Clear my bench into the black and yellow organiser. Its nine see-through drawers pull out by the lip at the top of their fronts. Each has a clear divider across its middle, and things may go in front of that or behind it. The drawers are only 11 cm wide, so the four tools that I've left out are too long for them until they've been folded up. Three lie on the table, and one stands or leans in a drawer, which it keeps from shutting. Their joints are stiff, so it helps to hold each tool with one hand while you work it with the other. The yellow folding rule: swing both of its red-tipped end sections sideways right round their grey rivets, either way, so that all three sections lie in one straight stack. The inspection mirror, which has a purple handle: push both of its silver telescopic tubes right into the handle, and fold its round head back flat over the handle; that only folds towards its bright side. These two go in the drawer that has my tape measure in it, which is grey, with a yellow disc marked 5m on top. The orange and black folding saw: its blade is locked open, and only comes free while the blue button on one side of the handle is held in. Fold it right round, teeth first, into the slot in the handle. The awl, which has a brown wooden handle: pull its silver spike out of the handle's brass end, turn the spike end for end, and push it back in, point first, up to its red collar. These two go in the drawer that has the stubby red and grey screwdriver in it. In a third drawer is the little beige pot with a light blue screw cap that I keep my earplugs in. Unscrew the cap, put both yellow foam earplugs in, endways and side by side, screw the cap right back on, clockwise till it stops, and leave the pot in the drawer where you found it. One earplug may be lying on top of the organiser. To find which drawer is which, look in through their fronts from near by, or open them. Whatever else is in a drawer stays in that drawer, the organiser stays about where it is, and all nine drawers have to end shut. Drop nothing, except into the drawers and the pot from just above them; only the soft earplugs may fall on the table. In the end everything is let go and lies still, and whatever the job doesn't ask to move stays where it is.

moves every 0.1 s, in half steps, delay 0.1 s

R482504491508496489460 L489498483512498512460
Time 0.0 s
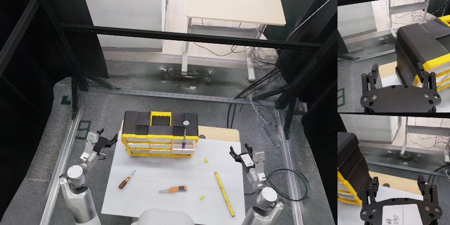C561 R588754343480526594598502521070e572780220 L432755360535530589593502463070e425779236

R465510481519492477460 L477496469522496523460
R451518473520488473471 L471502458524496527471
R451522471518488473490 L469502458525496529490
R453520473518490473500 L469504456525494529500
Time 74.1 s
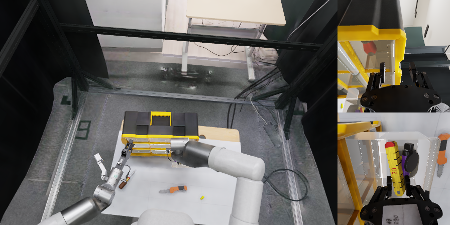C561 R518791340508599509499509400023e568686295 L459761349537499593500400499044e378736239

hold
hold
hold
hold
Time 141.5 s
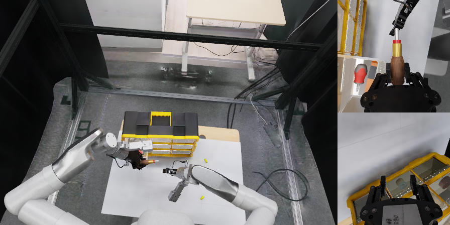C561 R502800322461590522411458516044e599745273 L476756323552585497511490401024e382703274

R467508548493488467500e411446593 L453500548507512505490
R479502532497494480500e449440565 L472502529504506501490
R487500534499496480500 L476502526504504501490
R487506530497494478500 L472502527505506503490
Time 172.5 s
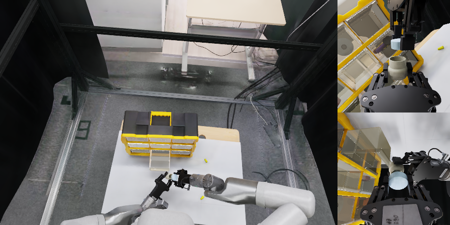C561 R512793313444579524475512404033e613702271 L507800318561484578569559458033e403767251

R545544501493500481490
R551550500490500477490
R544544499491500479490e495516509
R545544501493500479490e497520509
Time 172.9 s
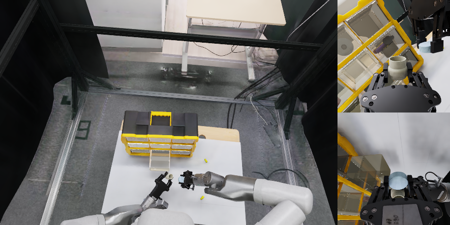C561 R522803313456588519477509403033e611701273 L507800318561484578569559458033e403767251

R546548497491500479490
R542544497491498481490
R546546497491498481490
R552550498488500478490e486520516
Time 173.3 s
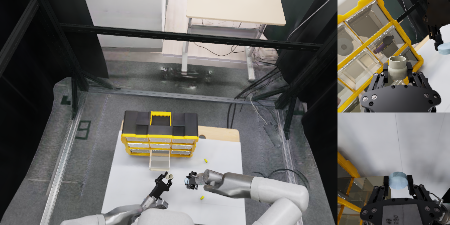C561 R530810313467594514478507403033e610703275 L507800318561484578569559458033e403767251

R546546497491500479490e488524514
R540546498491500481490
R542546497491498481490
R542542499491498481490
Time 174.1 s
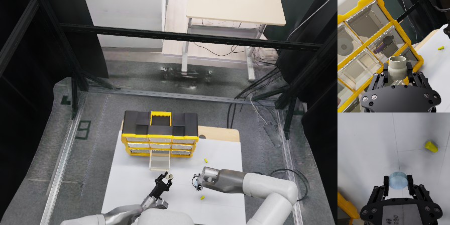C561 R546826312491600503480501402033e605710281 L507800318561484578569559458033e403767251

R504522499500500498490
R506520501
R504516499499500496490
R504514501
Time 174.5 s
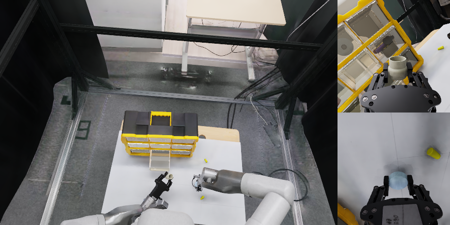C561 R547831312492600502480500402033e604713281 L507800318561484578569559458033e403767251

R502514500e502520498
R504514499e503522495
R502512498498500498490
R502508500
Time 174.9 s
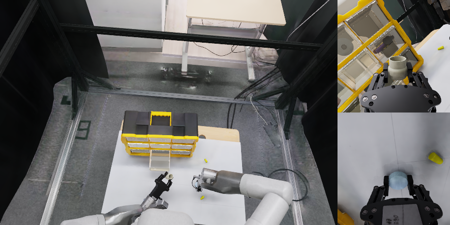C561 R547833311493600502480500402033e604716281 L507800318561484578569559458033e403767251

hold
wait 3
R500502500
R500504500
R500506500
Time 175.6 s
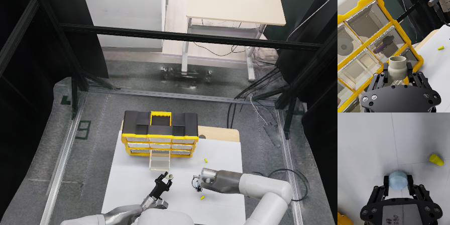C561 R548834312494600501480500402033e603716282 L507800318561484578569559458033e403767251

R500506500
R500506500
R500506502
R500506502
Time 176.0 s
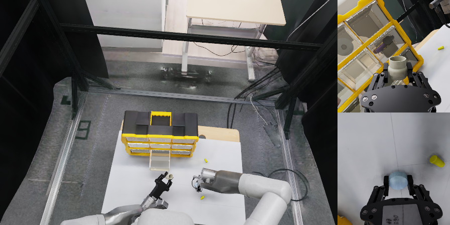C561 R547835311494600501480500402033e603717282 L507800318561484578569559458033e403767251

R500506502
R500506500
R500506500e503510495
R500500500
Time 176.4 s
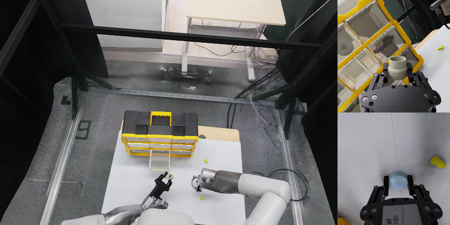C561 R547836311494600501480500402033e603718282 L507800318561484578569559458033e403767251

hold
R500498500
R502498500
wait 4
R500498500500500500514
R500498500500500500512
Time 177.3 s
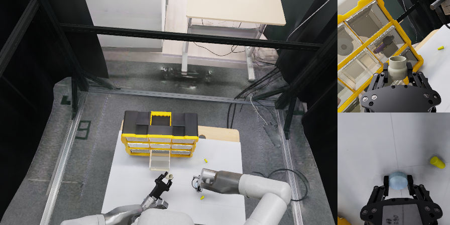C561 R548835311494600501480500402033e603718281 L507800318561484578569559458033e403767251

R500500500500500500510
hold
hold
hold
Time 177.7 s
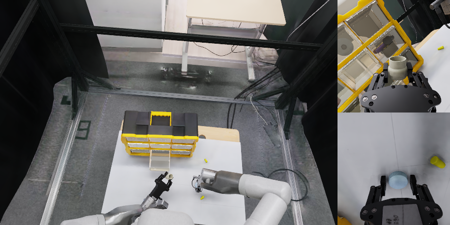C561 R548835311494600501480500402043e604718281 L507800318561484578569559458033e403767251

hold
R501466494
R500432490500504500500
R499444494500520500500
R497474496500532500500
R499494492498536500481
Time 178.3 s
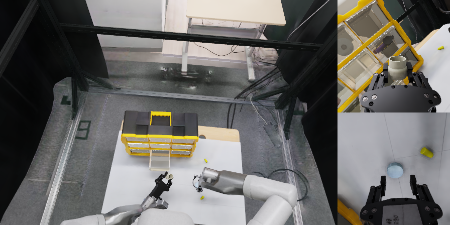C561 R548827310495600501474500403043e607714279 L507800318561484578569559458033e403767251

R496498490498538502481
R496500490498538502486e508514489
R498500486498538500500e505506493
R503498491500536498500
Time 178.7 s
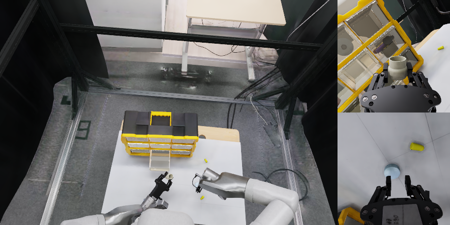C561 R548826308495600502446499416025e610720274 L507800318561484578569559458033e403767251

R498500488500536500500
R500502488498538500500
R498502486498538500500e502496498
R500502490500538500500e502492500
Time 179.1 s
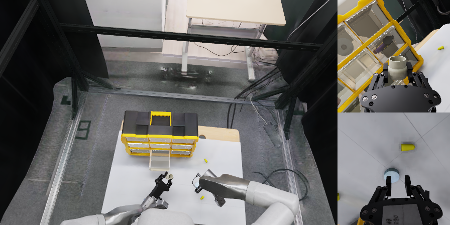C561 R548826306496600502425498434024e611723272 L507800318561484578569559458033e403767251

R502502490500536498500
R502502488498536500500
R500502486498536500500
R500500488498538500500
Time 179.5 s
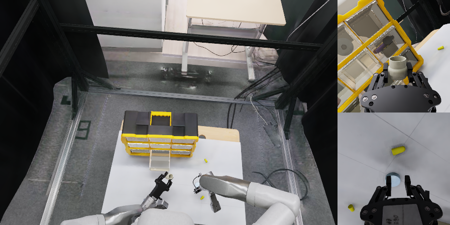C561 R549827304497600503410499457024e612722271 L507800318561484578569559458033e403767251

R500500486498538500500
R500502488500536500500
R500502486498536500500
R500502486498538500500
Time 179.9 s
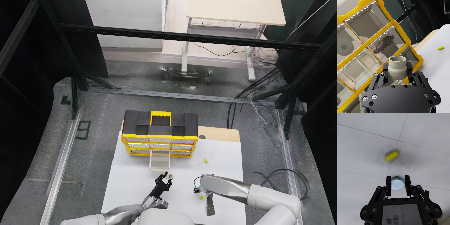C561 R549827302498600503401499483024e613724270 L507800318561484578569559458033e403767251

R500502488498538500500
R500502486498536500500
R500502486498538500500
R500502486498538500500
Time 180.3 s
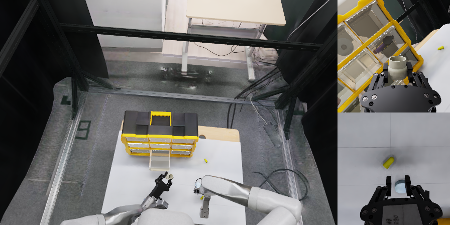C561 R549828299499600502401499511024e614725268 L507800318561484578569559458033e403767251

R500502486498536500500
R500500486498536500500
R500500486498538500500
R500502486498538500500
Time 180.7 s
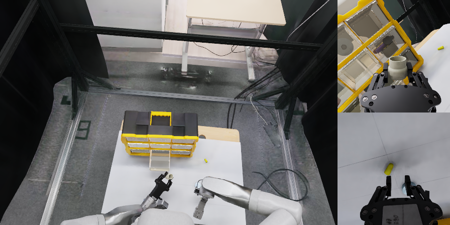C561 R550828297500600501407499537024e615727265 L507800318561484578569559458033e403767251

R500502486498538500500
R500502486498538500500
R500502486498536500500
R500502484498536500500e502498500
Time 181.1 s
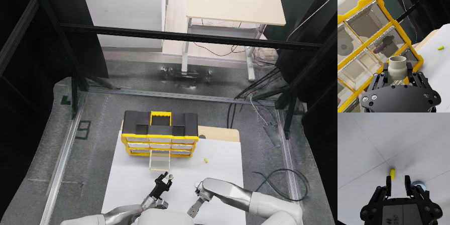C561 R550829295500600501421500561024e615729264 L507800318561484578569559458033e403767251

R500502484498538500500e500498500
R499500494500520500500
hold
hold
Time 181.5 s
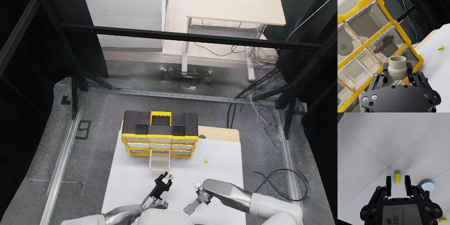C561 R550829292500600500434500575024e616729263 L507800318561484578569559458033e403767251

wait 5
R500504498
R500510498
R502514500500498500500
R504514499
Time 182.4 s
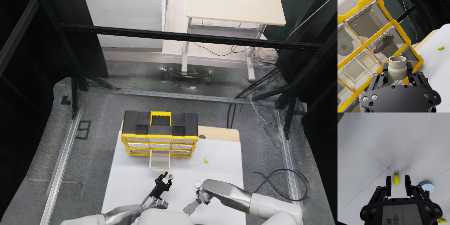C561 R550830292500600500434500575024e615729263 L507800318561484578569559458033e403767251

R504514499500496498500
R502514500e494496513
R500516500e494496513
R502514502
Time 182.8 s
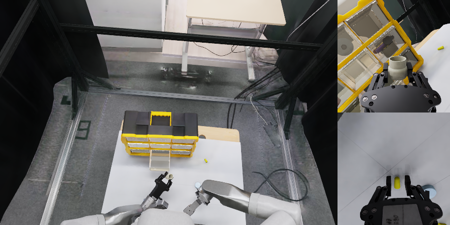C561 R550833292500600500433500574024e615730264 L507800318561484578569559458033e403767251

R504512501
R504512499
R502514500
R500512500
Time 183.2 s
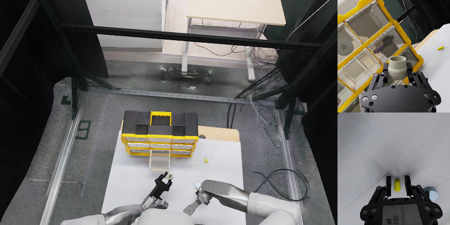C561 R550835292500600500433500574024e614730265 L507800318561484578569559458033e403767251

R502510500
R502508500
R502510500
R502510502
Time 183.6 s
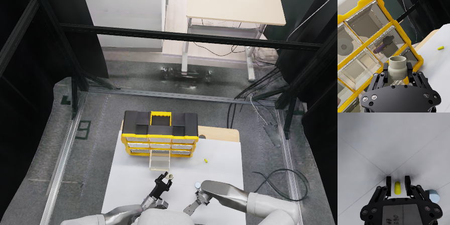C561 R550836292500600500433500574024e614731265 L507800318561484578569559458033e403767251

R502508500
R500500500
hold
R500498500
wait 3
R502498500500500500484
R502500500500500500484
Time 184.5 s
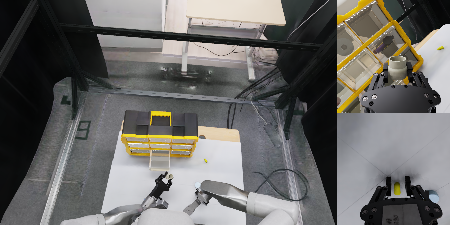C561 R550836292500600500433500574024e614731265 L507800318561484578569559458033e403767251

R502500500500500500490
hold
hold
hold
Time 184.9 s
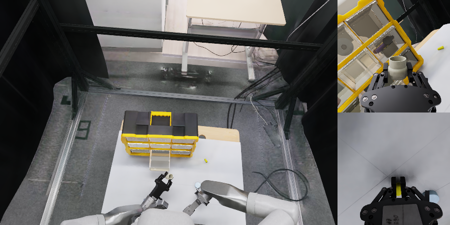C561 R550836292500600500433500574008e614730265 L507800318561484578569559458033e403767251

hold
R502466500
R502432500
R499446506
R497480507
hold
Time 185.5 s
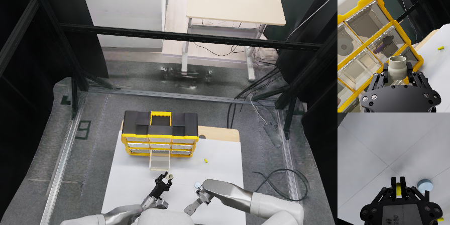C561 R550828292500600500432500574008e616727264 L507800318561484578569559458033e402767251

hold
hold
R480484503494500515500 L498498498500504498490
R461470508490500530500 L493496497499510496490
R459462523493502533500 L490494498499514496490
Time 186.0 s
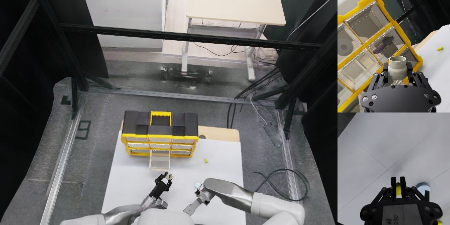C561 R548827291496600497432499573008e616727263 L507799318561483577569558458033e402766251

R459462523491502534500 L490494498499512496490
R459462521491502534500 L490494498499512494490
R461462520491502534500 L491496497499512494490
R458462519491502534500 L488498500499512496490
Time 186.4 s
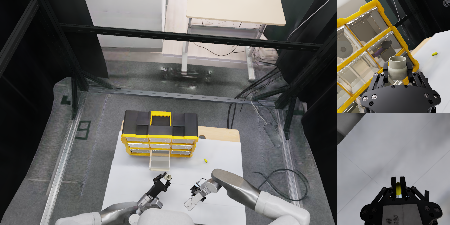C561 R537818294468594489434486574008e619725260 L505798317568481571567555450033e399763253

R458464519491502534500 L490498498500512498490
R458464519491502534500 L488498498500512498490
R458464519489502534500 L488498498499514496490
R456464517489502534500 L488498500499512496490
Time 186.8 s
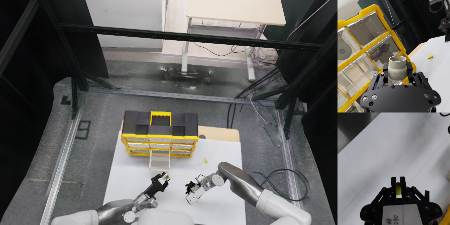C561 R528810296446582482439476576008e619726259 L503796316574479564564552444033e396760255

R456464517491502534500 L488498500499512496490
R456464515491502536500 L490496498499512496490
R454464515489502536500 L488498500499512496490
R456466515489500534500 L490498498499512496490
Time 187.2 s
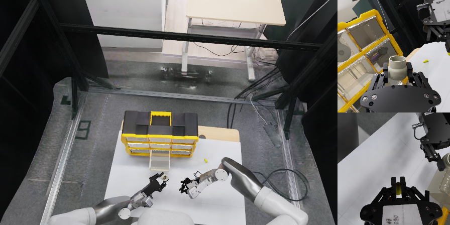C561 R518801299427564477447467578008e617729261 L501795315578476557561549438033e395758256

R454466517489500534500e479538511 L488498500499512496490
R454466515489500534500e478542512 L488496500499512496490
R453466513489502534500 L488498500500512498490
R455464513489502534500 L490498498499512496490
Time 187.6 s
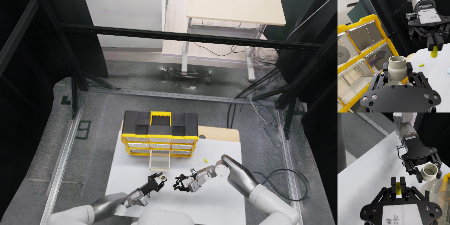C561 R509793301413542473456461581008e613735264 L499794315582473550557547432033e394757258

R455464513489500534500 L490498498499512496490
R473482508493500519500 L494500501500508498490
R475486508495500517500 L492500501500506500490
R473478508493500521500 L494498499500508498490
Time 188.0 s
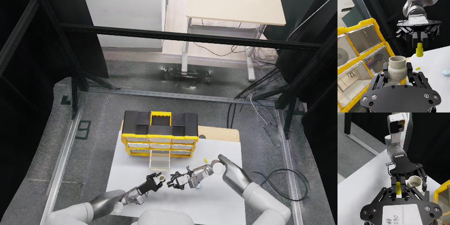C561 R502787303407522471464458583008e608741267 L498793314585471544553545428033e393755260

R471480507493500521500 L492500499500508498490
R484490504496500513500 L494500503
R486492504498500510500 L496500501500502500490
R487488506498500510500 L496500499500504498490
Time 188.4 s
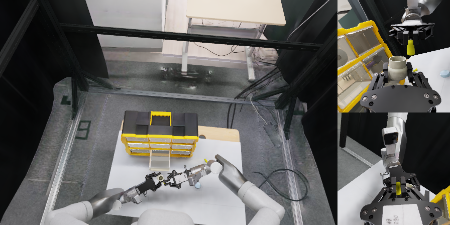C561 R497783304405510470469457585008e604744268 L497793314586470541550544426033e393755260

R484488504496500511500
R488492504497500509500 L498502500500504500490
R490494504497500509500
R490492504497500509500 L498500502
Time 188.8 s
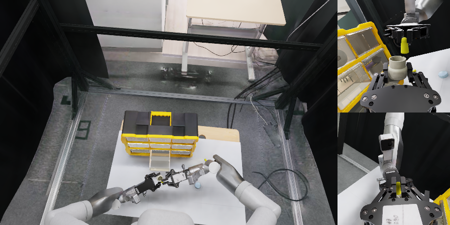C561 R495781305405502470472457586008e602746270 L496792313587470539549544425033e393755261

R488494504497500507500 L498500500500502498490
R490494504499500506500
R494496503e493514495
Re497510492
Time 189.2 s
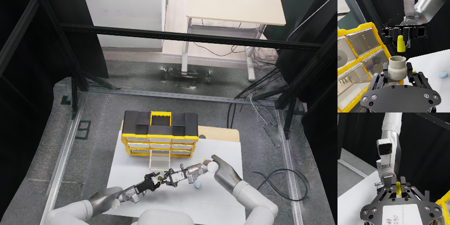C561 R493780305405498470474457586008e600748270 L496792314587469538549543424033e393755261

hold
hold
hold
R501510506507498505500
R504516512514498512500
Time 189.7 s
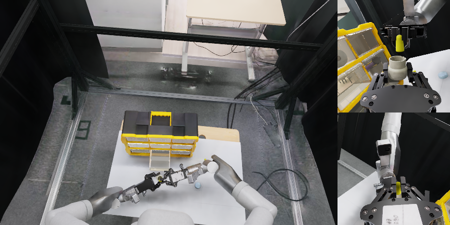C561 R493780306405497469474455586008e599749270 L496792314587469538548543424033e393755261

R500520512509500509500
R498520510
R499520506
R498522502
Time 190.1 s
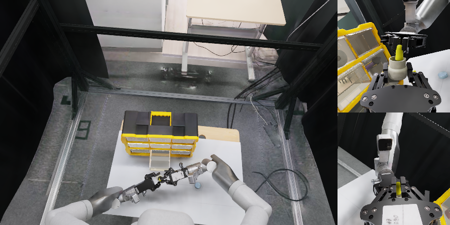C561 R493783307405494469475450583008e595752271 L496792314587469538548543424033e393755261

R498514500498500500512
R500506498498500500512
R500502500500500500509
hold
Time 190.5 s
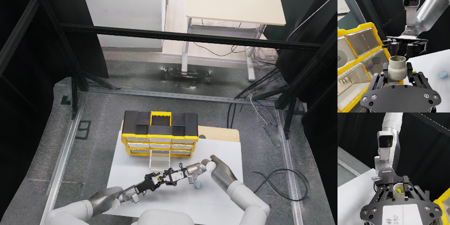C561 R493785308405494469476450583018e594753271 L496792314587469538548543424033e393755261

hold
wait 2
R518484497
R536466494
R530472497
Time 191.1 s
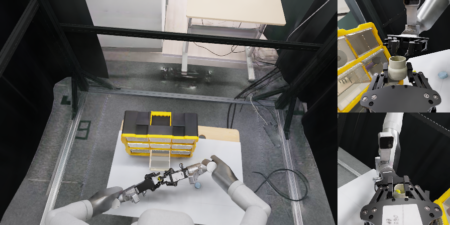C561 R495784307405494468475450583019e595752271 L496792314587469538548543424033e393755261

R512488500
hold
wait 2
R513512504511494490505
R524528508523490480505
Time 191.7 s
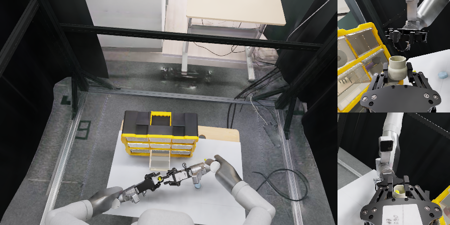C561 R498782307406496467474449582020e598750270 L496792314587469538548543424033e393755261

R529534516529488475500
R529534516529488475500
R529534516529488475500
R529532516529488477500
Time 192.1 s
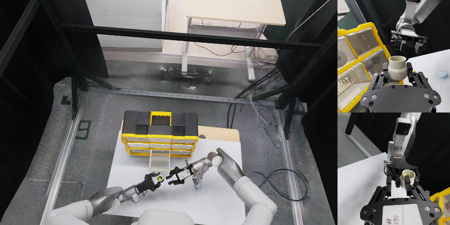C561 R503790308410519460458441569024e599746273 L496792314587469538548543424033e393755261

R529530518529488477500
R529530518529490477500
R527528516529488477500
R526528514529488477500e507476509
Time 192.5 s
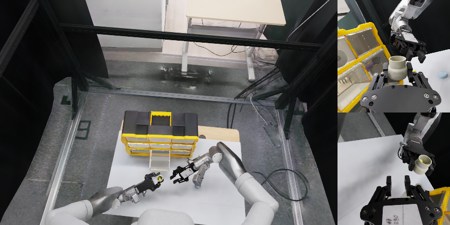C561 R509797311419542459441437551024e599742275 L496792314587469538548543424033e393755261

R525528514529488477500e509478507
R528532512529488477500
R526530512529488477500
R526528514527488478500
